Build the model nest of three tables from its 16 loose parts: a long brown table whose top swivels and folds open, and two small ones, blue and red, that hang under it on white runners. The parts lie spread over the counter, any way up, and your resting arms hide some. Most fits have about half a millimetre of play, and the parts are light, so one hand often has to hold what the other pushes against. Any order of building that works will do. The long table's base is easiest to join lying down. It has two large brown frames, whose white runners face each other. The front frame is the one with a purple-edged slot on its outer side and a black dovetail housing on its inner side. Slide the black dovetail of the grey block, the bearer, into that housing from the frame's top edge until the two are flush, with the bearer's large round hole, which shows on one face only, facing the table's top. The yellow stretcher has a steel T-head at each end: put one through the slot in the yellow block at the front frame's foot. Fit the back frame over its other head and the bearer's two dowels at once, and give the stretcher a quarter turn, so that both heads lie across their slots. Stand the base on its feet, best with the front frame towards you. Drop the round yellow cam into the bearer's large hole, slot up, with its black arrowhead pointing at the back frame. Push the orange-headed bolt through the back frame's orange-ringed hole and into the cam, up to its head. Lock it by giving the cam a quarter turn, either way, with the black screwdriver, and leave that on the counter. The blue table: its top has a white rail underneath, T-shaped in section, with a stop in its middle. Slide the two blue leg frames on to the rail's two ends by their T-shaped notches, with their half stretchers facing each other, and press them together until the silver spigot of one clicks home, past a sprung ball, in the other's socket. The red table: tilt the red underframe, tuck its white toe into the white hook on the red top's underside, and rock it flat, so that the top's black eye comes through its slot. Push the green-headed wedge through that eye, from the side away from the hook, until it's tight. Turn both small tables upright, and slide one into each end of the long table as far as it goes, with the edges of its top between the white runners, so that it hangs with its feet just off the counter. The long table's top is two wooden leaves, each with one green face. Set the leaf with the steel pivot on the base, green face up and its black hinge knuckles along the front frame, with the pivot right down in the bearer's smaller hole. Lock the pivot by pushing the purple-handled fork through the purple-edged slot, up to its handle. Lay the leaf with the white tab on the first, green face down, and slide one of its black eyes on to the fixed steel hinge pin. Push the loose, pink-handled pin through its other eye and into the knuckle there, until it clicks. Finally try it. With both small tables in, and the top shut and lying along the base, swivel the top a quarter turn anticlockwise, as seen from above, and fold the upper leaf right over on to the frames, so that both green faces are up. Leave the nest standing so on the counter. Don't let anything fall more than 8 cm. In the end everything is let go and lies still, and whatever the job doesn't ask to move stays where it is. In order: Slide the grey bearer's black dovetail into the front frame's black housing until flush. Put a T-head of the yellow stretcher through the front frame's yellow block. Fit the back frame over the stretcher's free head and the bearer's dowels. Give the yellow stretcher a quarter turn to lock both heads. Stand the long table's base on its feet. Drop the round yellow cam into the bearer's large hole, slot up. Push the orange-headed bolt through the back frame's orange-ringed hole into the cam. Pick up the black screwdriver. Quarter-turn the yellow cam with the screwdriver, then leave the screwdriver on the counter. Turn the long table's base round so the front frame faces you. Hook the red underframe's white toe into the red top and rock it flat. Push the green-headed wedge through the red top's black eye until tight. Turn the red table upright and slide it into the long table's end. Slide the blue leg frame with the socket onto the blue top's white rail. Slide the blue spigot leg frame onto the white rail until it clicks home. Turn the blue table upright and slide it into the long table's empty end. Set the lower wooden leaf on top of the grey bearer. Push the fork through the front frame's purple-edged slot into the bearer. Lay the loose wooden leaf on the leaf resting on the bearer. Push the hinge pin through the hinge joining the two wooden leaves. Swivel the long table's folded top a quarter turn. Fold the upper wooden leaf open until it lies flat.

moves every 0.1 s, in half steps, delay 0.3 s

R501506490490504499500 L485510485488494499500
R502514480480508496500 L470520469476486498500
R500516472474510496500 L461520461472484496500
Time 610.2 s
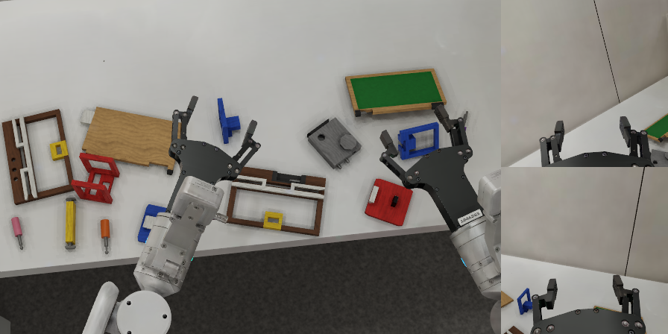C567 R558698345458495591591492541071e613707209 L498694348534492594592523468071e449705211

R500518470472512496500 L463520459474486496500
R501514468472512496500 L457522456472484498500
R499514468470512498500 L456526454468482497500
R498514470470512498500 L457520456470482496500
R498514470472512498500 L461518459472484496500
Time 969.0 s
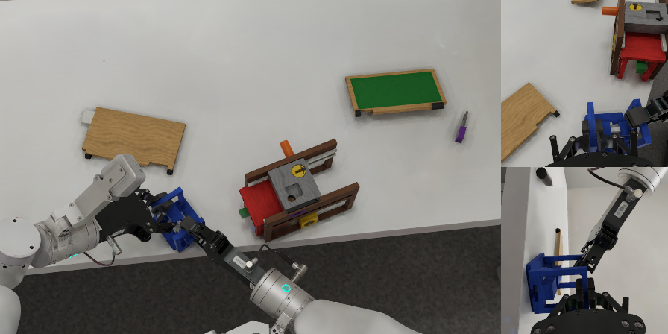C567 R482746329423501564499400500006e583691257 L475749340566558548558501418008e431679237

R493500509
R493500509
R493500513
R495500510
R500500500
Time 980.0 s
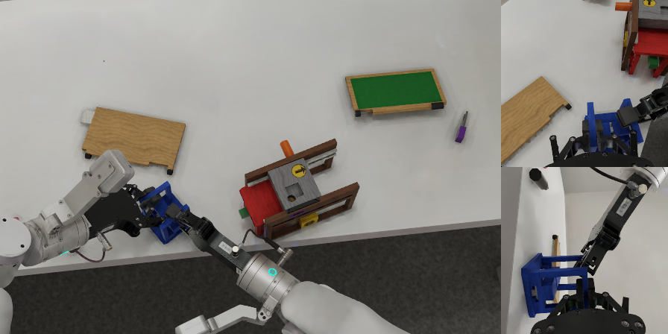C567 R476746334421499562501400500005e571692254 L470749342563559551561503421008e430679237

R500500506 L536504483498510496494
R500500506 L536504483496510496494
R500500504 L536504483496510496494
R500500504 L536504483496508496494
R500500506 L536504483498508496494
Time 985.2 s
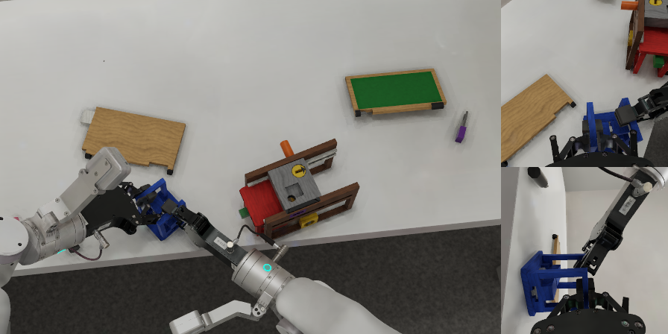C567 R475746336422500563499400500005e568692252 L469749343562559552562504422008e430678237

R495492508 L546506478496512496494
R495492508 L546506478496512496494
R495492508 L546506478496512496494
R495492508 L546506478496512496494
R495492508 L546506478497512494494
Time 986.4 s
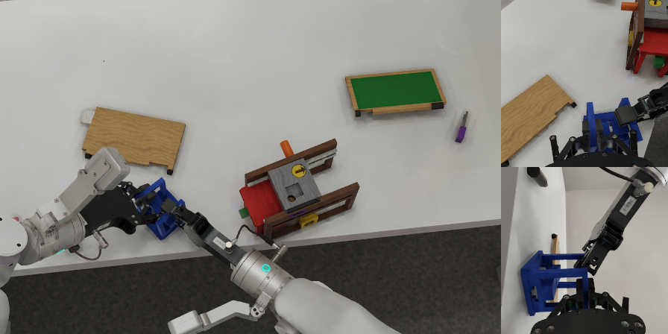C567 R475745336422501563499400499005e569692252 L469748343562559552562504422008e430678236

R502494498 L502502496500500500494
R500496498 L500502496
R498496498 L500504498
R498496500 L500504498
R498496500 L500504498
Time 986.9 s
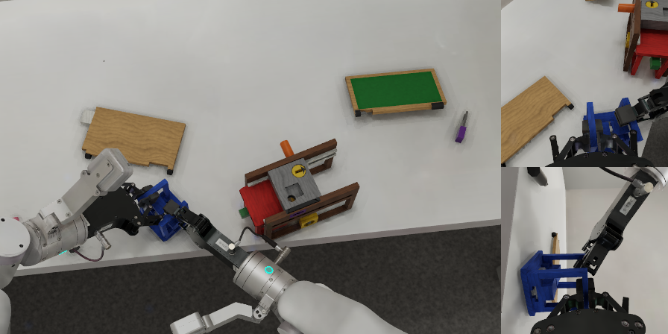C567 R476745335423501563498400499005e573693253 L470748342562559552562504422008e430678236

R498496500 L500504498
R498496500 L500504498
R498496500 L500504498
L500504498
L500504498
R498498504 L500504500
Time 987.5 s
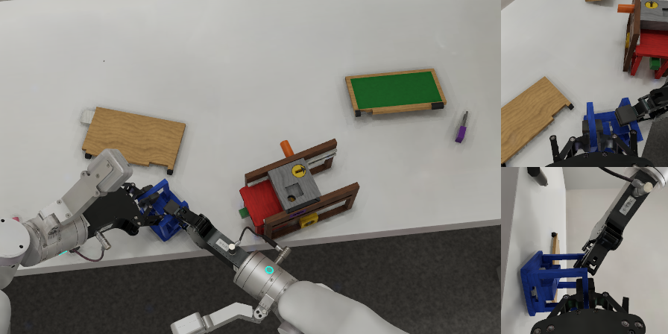C567 R476745335423501563498400499005e573693253 L470748342562558552562504422008e430678236

R495498508 L500506500
R498498506500502500519 L500504500500500500514
R500496504502502500519 L502502498500500500513
R502498502500502500515 L504502498500500500510
R504506502
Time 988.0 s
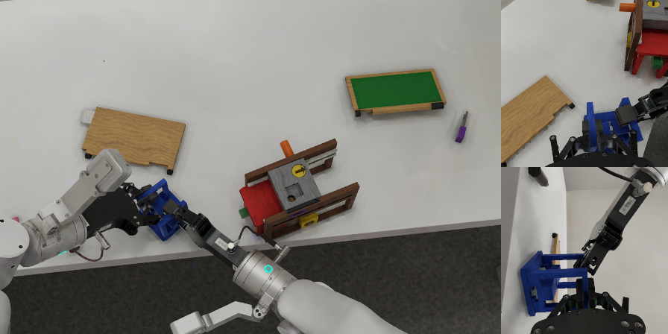C567 R475745336422501563498400499007e572693253 L469748342562558552562504422008e430679236

R504508502 L496498504
R504506502 L496498504
L498498502
R507502493 L494492498
R515504489 L489488493
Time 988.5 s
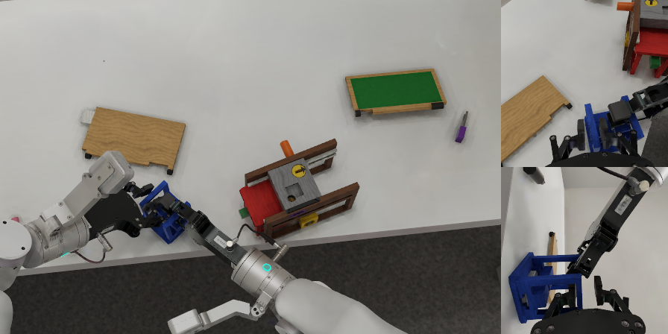C567 R475744336423500564498400498023e572693253 L470749342562558552562504422019e430679236

R534506477 L472478480
R547506464 L462466471
R544504476486504503500 L466484453503496492540
R531498494469508508500 L481508440505492484540
R520488504471510510500 L505544462503494488540
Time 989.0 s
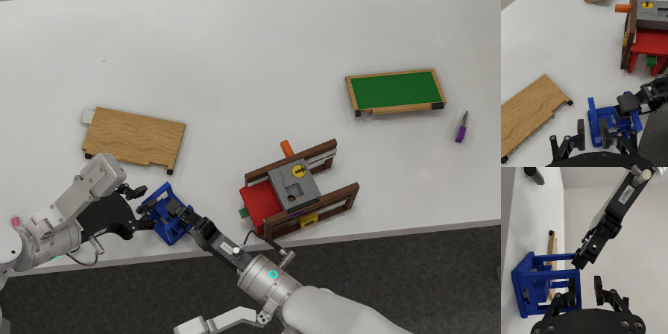C567 R479744333423500564499400499023e579693254 L467745339562558552562504422019e427678233

R518490505475510508500 L524560496501496492521
R516494503477508506500 L539560515501496492509
R518490503473510508500 L523538508
R522490504469514512500 L508514501
R522488504469516514500
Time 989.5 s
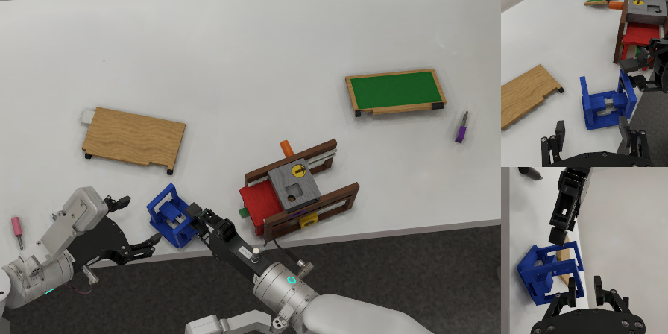C567 R485743331428511568505402521023e593694254 L466751333565551557566501425069e425680226

R520490502467516511500
R520490502469516512500
R520488504469518514500
R520492504469520514500
R520488502471520514500e506516478
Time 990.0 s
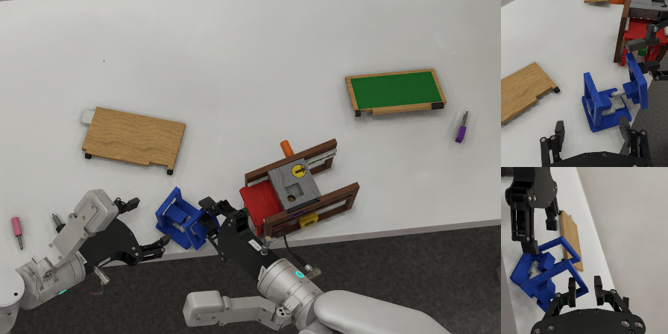C567 R490741333435524572519413546023e599694252 L468754334565550557566500425070e428683228

R520490502471520514500
R520492502471520514500
R518490501471522514500
R516490501473522514500
R514488499473524514500
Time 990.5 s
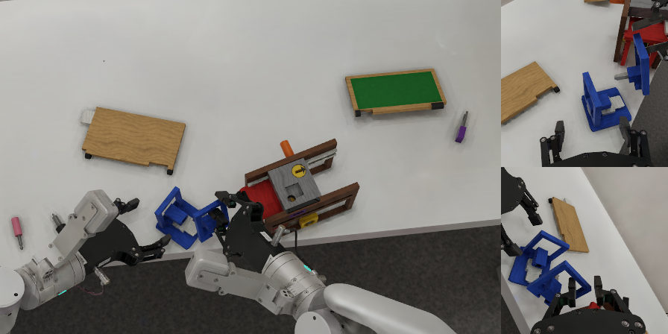C567 R495738334445537575539432563023e601697248 L468755334565550557566500425070e428683228

R516488501473524514500
R514486499475524516500
R516488501477526514500
R514492499477528514500
R514490499477528514500
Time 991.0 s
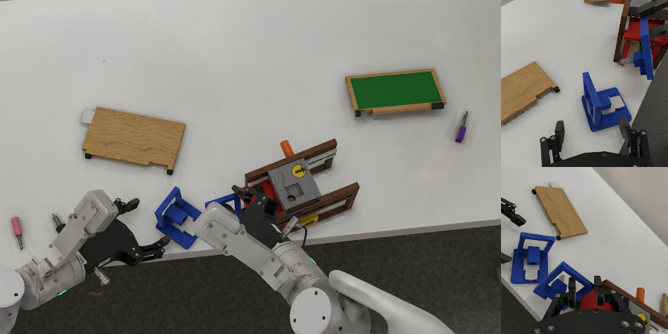C567 R501736335456550574560455566023e598700244 L468755334565550557566500425070e428683228

R514490499477528514500
R514488499477528514500
R512490499477528514500
R512490499479530514500
R510492499481528514500
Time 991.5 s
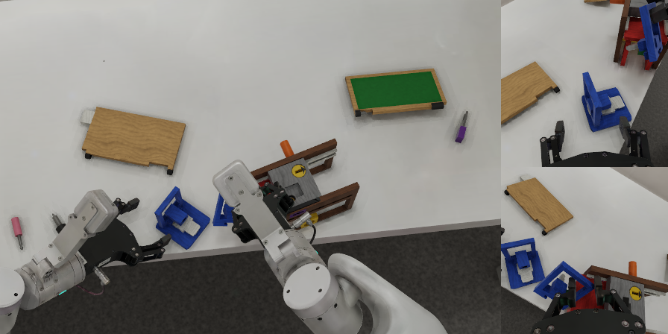C567 R506733336469561572580476555023e589704239 L468755334565550557566500425070e428683228

R506496497483524513500e466496499
R506496498487520509500e481494509
R512490505492520505500
R510492503489522507500
R506496498487520507500
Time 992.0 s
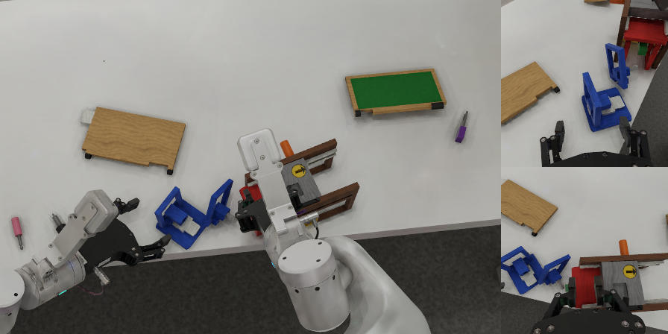C567 R510731335478570568593494536023e576705234 L468755334565550557566500425070e428683228

R500498496492510505500e495494512
R502496504
hold
hold
hold
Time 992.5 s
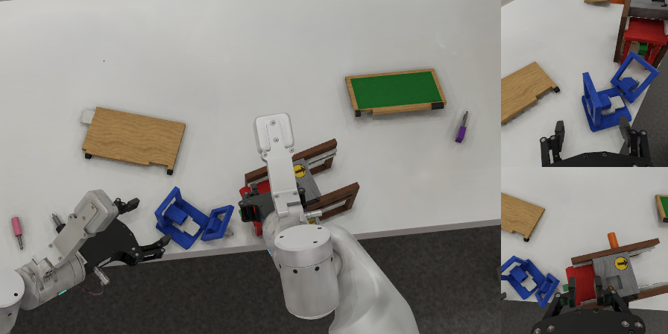C567 R512730336484575565597501523023e571704235 L468755334565550557566500425070e427683227

hold
L510456497506498502460
L519410493512496503460
L527400484522494502463
L538416481530490504482
L544446476532488505493
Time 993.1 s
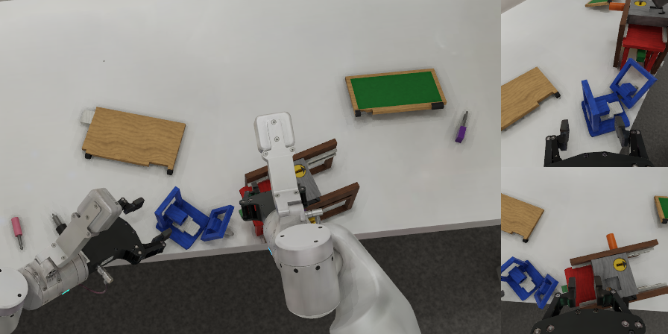C567 R512730336484575565597500523023e571704236 L470749334563549560568503426049e425682224

L544464476532488505500
L542486475532488505500
L542494477532488505500
L546512476530486504500
L548520476530486506500
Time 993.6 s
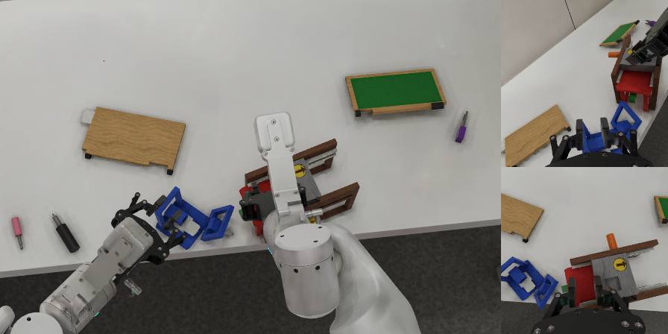C567 R512730336484575565597500523023e571704236 L479731331553531579575526439022e418679212

L550540476530486506500
L544550479528486504500
L532542483514492501500
L519538490504496500500
L510536495504496502500
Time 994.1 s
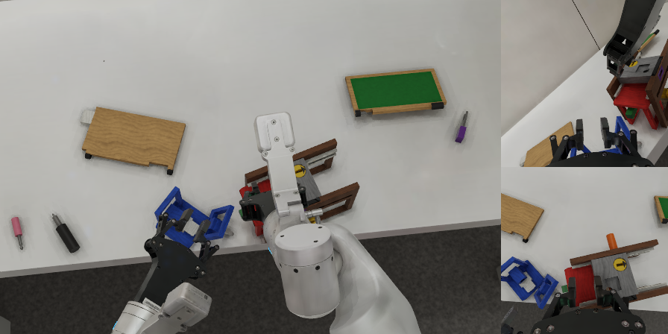C567 R512730336484575565597500523023e571704236 L489734327540507591579547462022e425689209

L515538493504498500500
L510530495
L508526495502498502500
L506520497
L508518495
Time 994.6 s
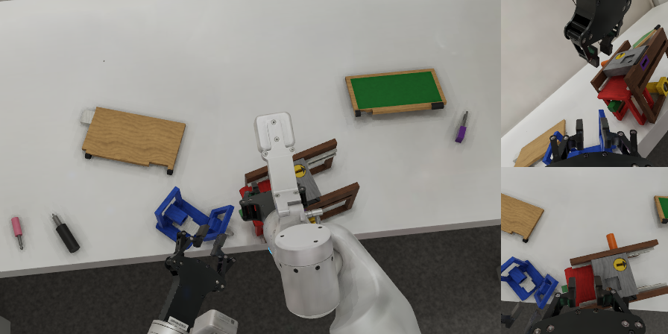C567 R512730336484575565597500523023e571704236 L493743325536501593581550468022e434696210

L504516496502500500500
L506516497e520514498
L506518497502500500500
L502510498
L500504500
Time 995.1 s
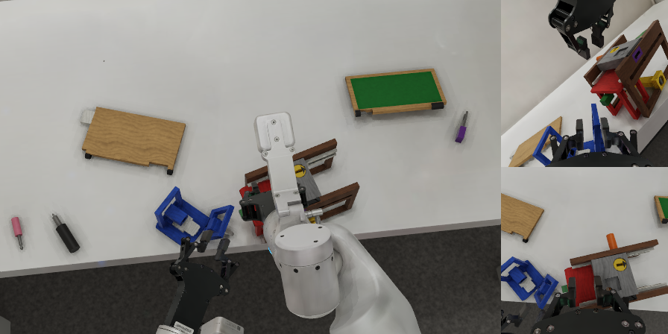C567 R512730336484575565597500523023e571704236 L494747324535500594580552470022e437699211

hold
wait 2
L505500514
L508502525
L510498527
L506496523
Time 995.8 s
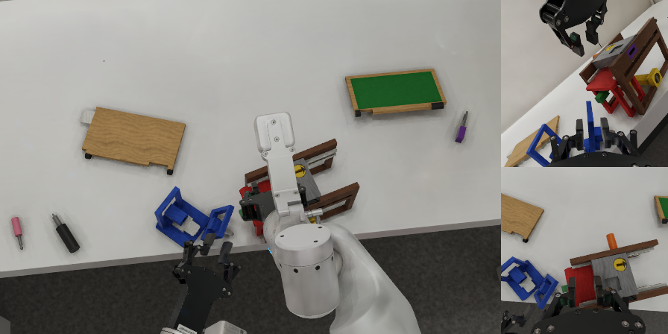C567 R512730336484575565597500523023e571704236 L495749324535499594580552471022e440700211

L505496518
L505498516
L505498516
L505498516
L505496514
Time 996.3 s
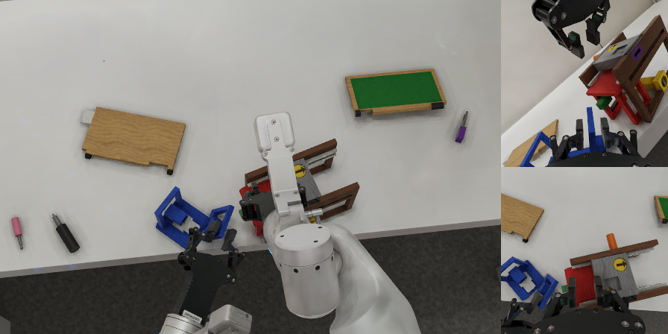C567 R512730336484575565597500523023e571704236 L496750329535499594580552471022e443701214

L505498512
L503498508498500502478
L502498504498500502478
L498496502500500500489
L496498502500500500494
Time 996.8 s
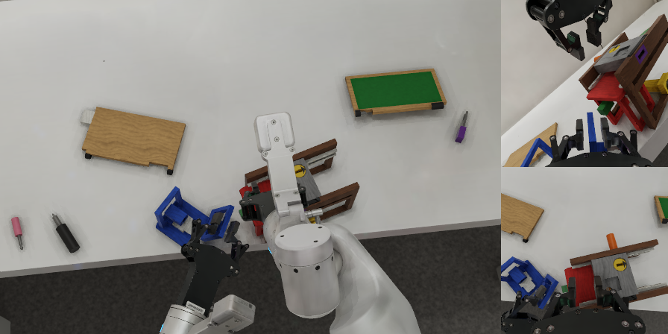C567 R512730336484575565597500523023e571704236 L497750332535500594580552470017e444702216

L498498502500500500494
L498498502500500500494
hold
hold
hold
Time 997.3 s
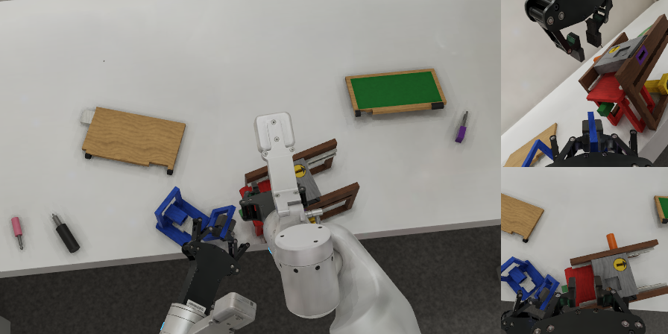C567 R512730336484575565597500523023e571704236 L498749332535500594580552470008e444701216

hold
R492498497495508510540 L499484492502496504494
R486494495490516519540 L495466484501492510494
R484492495490520523533 L496478474503486516494
R486490497490520523514 L494492469502482522494
R482492495488522525505 L503504468502484526494
R482490495486524527500 L504504472504486526494
R482492495486522523500 L506506478504490524494
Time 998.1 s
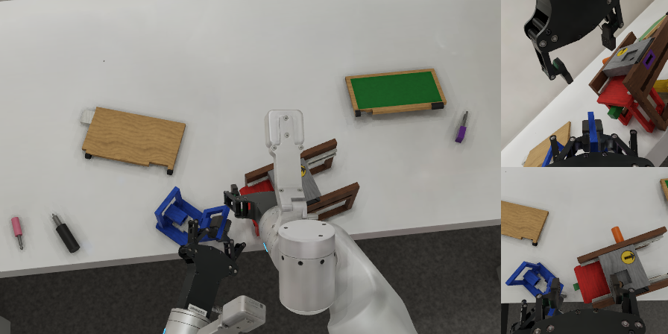C567 R509729335481576562598515511065e570703236 L496744330526502596577560478008e440700212

R484492497488520521500 L511504483502492522494
R482490495488520523500 L511506485502492524494
R481492492484522523500e507492519 L515506485504492526494
R482492495484522521500e506490521 L515506487506492529494
R488490499488522519500 L515506489506492531494
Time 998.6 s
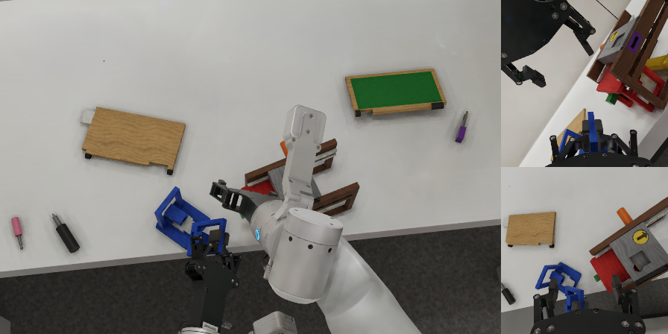C567 R505727333475579556592538488068e570702239 L495745325514503599562578489008e441701209

R484492495486522521500 L515508493506494531494
R479494490480524524500e503490518 L516506495506494529494
R482492495482524521500e504488522 L516504497504496526494
R488490499487522517500 L516504499504498524494
R484492495482522519500 L514504503506496529494
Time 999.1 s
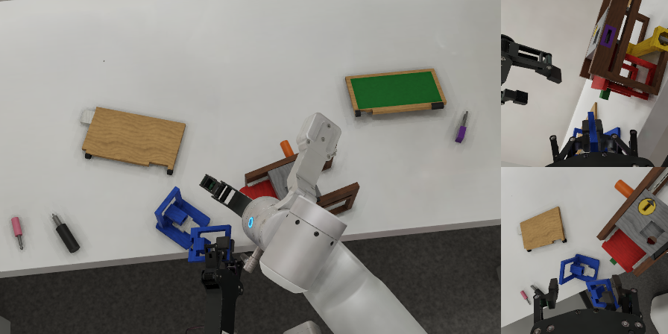C567 R499726331469581550577552464068e570700242 L497746323506501600538592497008e445703211

R481492492480524520500e500486520 L516502501508496531494
R482490497482524519500e506484525 L518500503508498531494
R486492497483522515500 L516502505508498531494
R486492495483522517500 L515500507508496531494
R479490490478524518500e510482529 L515498507508496531494
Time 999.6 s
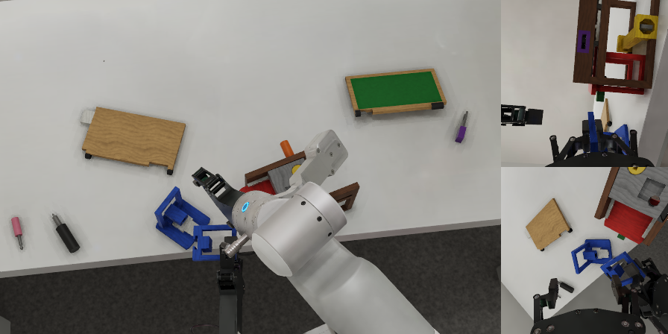C567 R495724329464582544556557439068e570697247 L500747324501497600513599503008e450705214

R483490493479524516500e512478531 L513496507508498527494
R492488503485522513500 L509496509508500525494
R484490497481524514500 L505490510510500527494
R477490492476526518500e493484515 L501484512512498529494
R478490494479524516500e500482520 L485468513516498523493
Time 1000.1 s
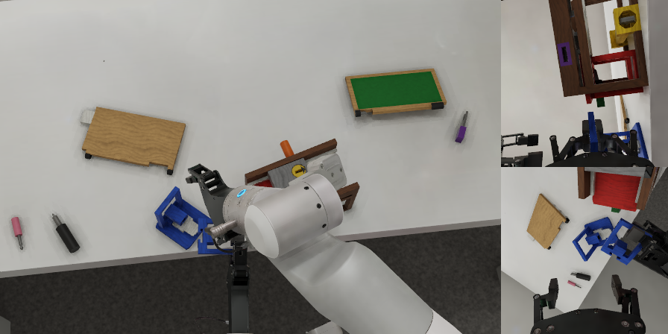C567 R491722327460584537532551420068e571694252 L502746326500490599486598510008e454705218

R488492499485520509500 L477458514517500517494
R492494499490512505500 L475466510513500513494
R490494495491508507500 L480472504508502503494e485498491
R492496497492508505500e511488517 L482476499506502497494e485500485
R492496497492508505500e514484519 L476484498504500494494
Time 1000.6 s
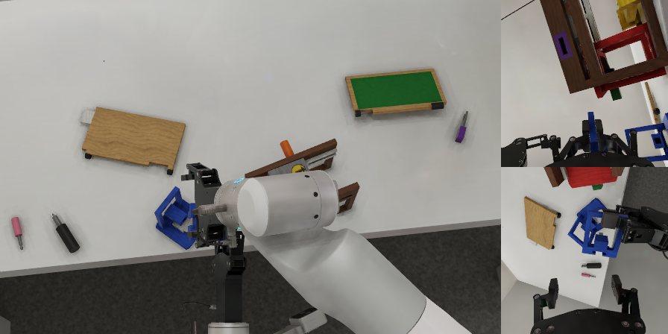C567 R486721326457584531509539408068e569691254 L498740329501478598466592521008e454704222

R502496506496508502500 L484486497
R500498504496506502500 L488488497502502498494
R496498500496504502500 L490490497
R494496498496504504500e515488515 L490492499502502498494
R494496498496504504500e517488517 L490492499502502496493
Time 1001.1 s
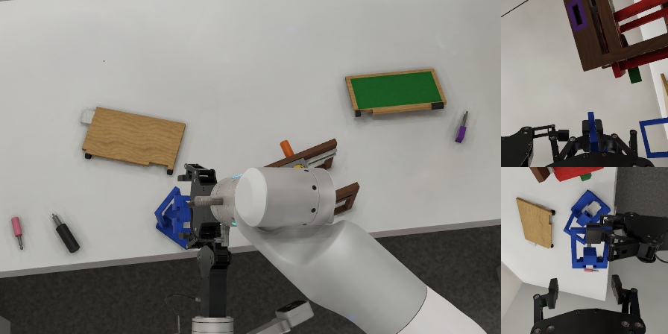C567 R485720325455585529501532405068e570688257 L493734330502473596468591526008e450703220

R505498506500504500500 L490490499
L494494498502500498494
Le505506490
L502502498
L502506496
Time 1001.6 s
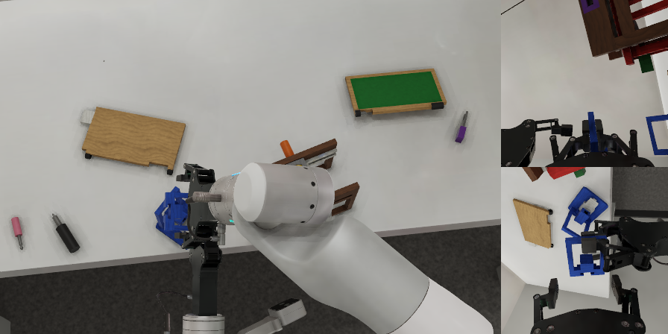C567 R484720325454585528497529404068e572687259 L491731330502471596470591528008e448702219

L502504496
L504502498
L504502498
hold
hold
hold
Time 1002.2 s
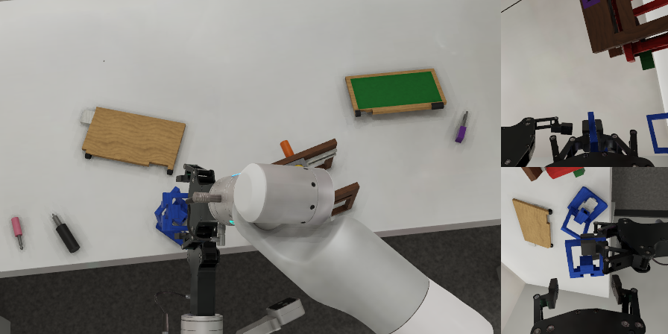C567 R484720325454584527497529404068e572687259 L490731330502471596470591528008e448703218

hold
R496514500
R492524499
R490528497500498502500
R494520498
R494516500
R492514501
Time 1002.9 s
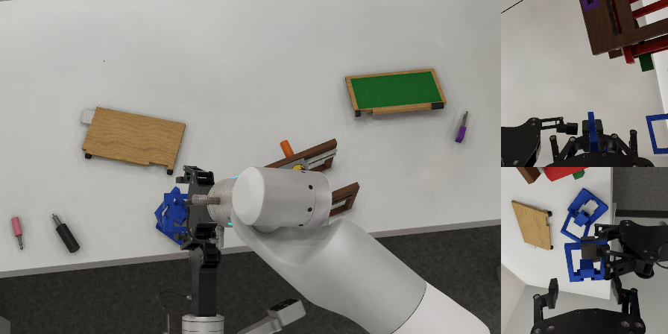C567 R483722325454584528496530405068e571688258 L491731330502471596470591528008e448703218

R490514501
R492512501
R492512501
R492510501
R494506500498498500460
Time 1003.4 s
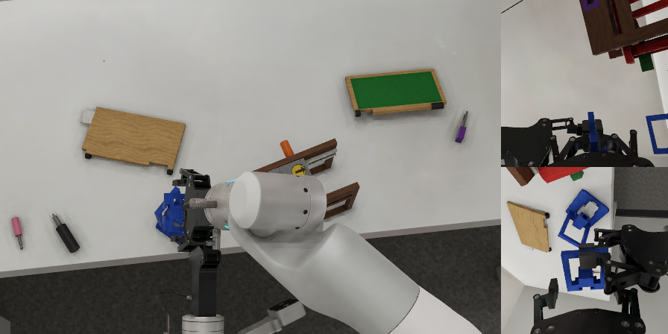C567 R482726326453584528496530405068e570689257 L491731330502471596470591528008e448703218

R496502498498498500460
R498498500500498500460
R498498500500500500460
R498498500500500500460
R498498500500500500460
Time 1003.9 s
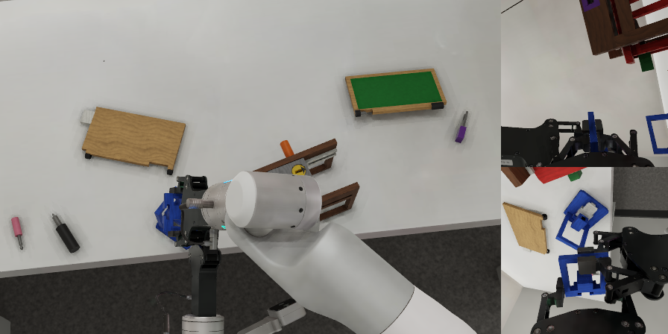C567 R481728326453584527497529404051e569688256 L491731330502471596470591528008e448703218

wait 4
L500500500500500500514
L500500500500500500513
L500500500500500500510
hold
hold
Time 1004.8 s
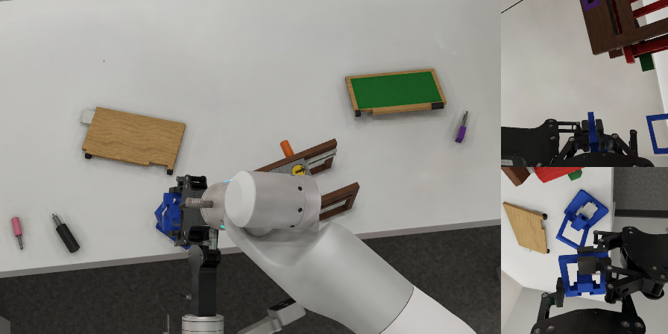C567 R481728326453584527497529404051e568688257 L490731330502471596470591528013e448703218

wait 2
L501502492
L499506484
L497512462
L494516445
R513474493504492502490 L495514463
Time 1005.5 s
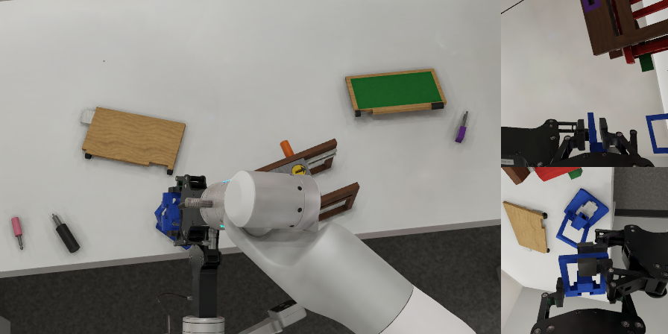C567 R481728326453584527497529404051e569688257 L491731329502471596471591528019e448703218

R523448486506482504490 L495506490
R531436488508480505490 L496498500
R520460496506490502490 L496498500
R523462494512484503490 L496498500
R532454483518472505490 L496498502
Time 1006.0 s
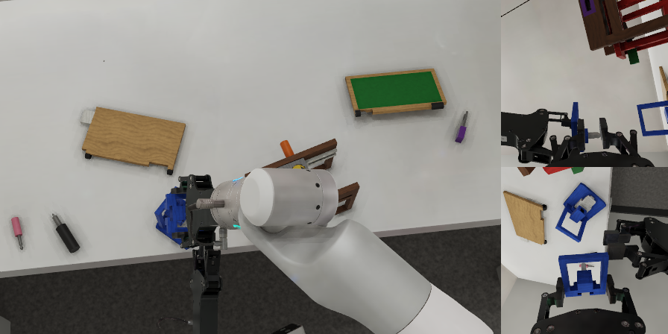C567 R483721324449583524504530405051e573689257 L491734321502471596471591528019e447704213

R539458483522470506490 L488498497511508493540
R537470485522472504490 L480498494523516484540
R531482484524472504490 L476506496514514475537e523514488
R529488486526472504490 L482504501502516470518e509508485
R529496486526474504490 L486498501495516465508
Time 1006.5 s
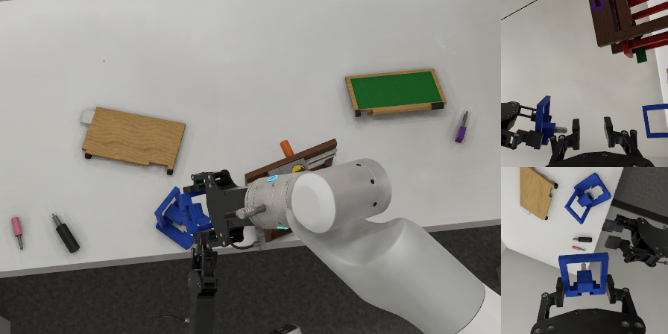C567 R490710320440577524522544413051e585690258 L490732320506465593476590536040e447704213

R527498488526476504490 L488498503491514467500
R525504488526476502490e527526464 L492498503487512467500
R523506488528476502490e523528462 L494498503485512467500
R519510484528476504490 L496496502483512468500
R521512488528478502490 L496498504481510468500
